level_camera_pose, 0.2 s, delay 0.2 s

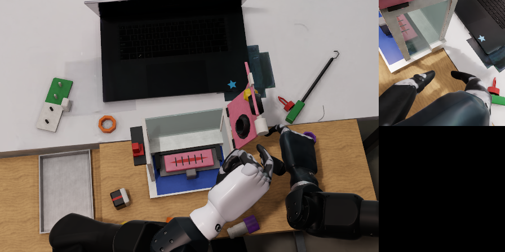R 165 1028 375, -59 69 43, 43 -18 88, 24, tips 10 93 161, 10 141 177, -5 100 117, -19 108 113, -38 117 111. L 100 824 283, 4 36 93, 95 -31 8, 31, tips 10 102 158, 11 157 162, 26 112 111, 34 109 111, 57 108 108. Camera 1117, 0 93 37, 100 0 0
R541757344441569543543482588024t500500500i500500500m500500500r500500500l500500500 L525706321504536593595469508031t500500500i500500500m500500500r500500500l500500500

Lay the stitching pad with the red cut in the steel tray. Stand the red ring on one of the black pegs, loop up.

R549760356466584542544475586029 L518721320504562579596476514037
